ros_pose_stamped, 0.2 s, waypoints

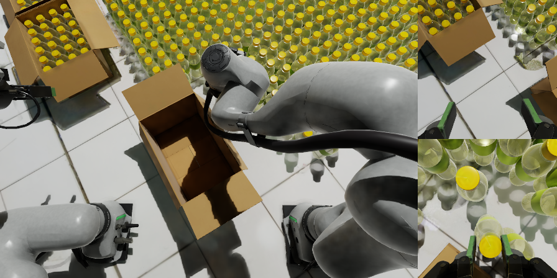R 475 -78 167, 27 -11 -96, -31 -95 2, 38. L 349 446 403, 48 1 -88, 1 -100 0, 91. Camera 59 -45 929, 28 4 -96, 1 -100 -4
right_pose: {position: {x: 0.4751, y: -0.0778, z: 0.1666}, orientation: {x: 0.977, y: -0.152, z: 0.144, w: 0.032}}
right_gripper: {position: 0.0380}
left_pose: {position: {x: 0.3487, y: 0.4455, z: 0.4027}, orientation: {x: -0.968, y: -0.005, z: -0.249, w: 0.002}}
left_gripper: {position: 0.0908}

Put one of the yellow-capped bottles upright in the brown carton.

right_pose: {position: {x: 0.4741, y: -0.0786, z: 0.1655}, orientation: {x: 0.975, y: -0.154, z: 0.156, w: 0.026}}
right_gripper: {position: 0.0004}
